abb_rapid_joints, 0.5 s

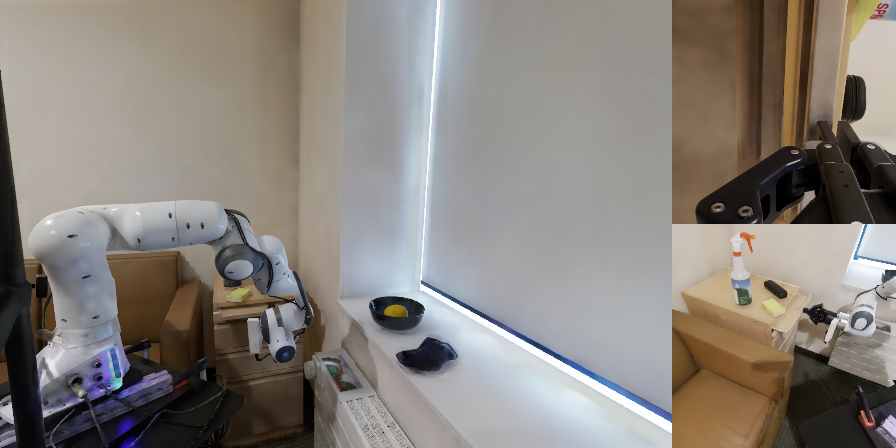R joints -42 86 29 -84 88 118 -83, 694 41 -33, 68 73 2, -3 1 100, 11. Camera -382 -806 542, 89 44 -14, 45 -89 2
MoveAbsJ [-41.7,86.2,29.1,-83.6,88.2,118.2,-83.3], vmax, fine, tool0;
g_MoveTo 10.7;

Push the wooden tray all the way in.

MoveAbsJ [-35.0,88.6,28.9,-76.9,93.8,120.5,-81.0], vmax, fine, tool0;
g_MoveTo 11.0;
